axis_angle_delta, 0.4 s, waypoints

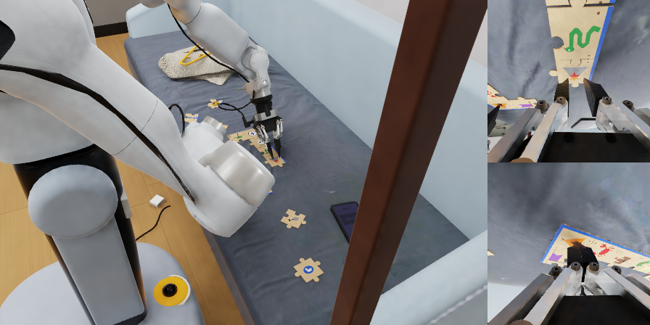R 397 84 11, 42 22 -88, -47 88 0, 0. L 558 190 20, 5 -49 -87, 100 1 5, 21. Camera 81 -682 823, 30 70 -64, 92 -40 -1

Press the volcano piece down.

right position: 0.0 0.0 0.0; rotation: -0.89 0.31 0.34 0.2
left position: -0.1 0.8 -0.4; rotation: 0.36 -0.56 0.75 0.5; gripper: 1.8
